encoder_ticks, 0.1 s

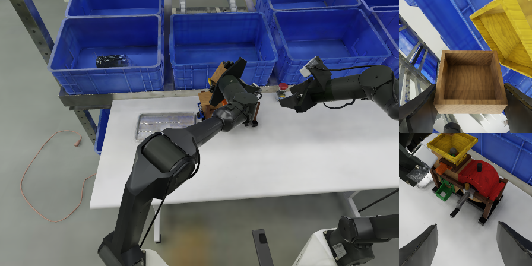R joints -7 77 -63 49 52 -70, 357 -193 251, 56 53 -64, 68 -73 0, 59. L joints -51 119 -99 82 53 28, 479 -10 255, 96 10 -26, -27 57 -78, 61. Camera -137 126 733, 62 -7 -78, -11 -99 0
1972,2922,1337,2608,2634,1253,59,1463,3399,927,2980,2655,2361,61

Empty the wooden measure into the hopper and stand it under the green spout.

1972,2922,1337,2608,2634,1253,60,1473,3363,966,2943,2634,2137,50
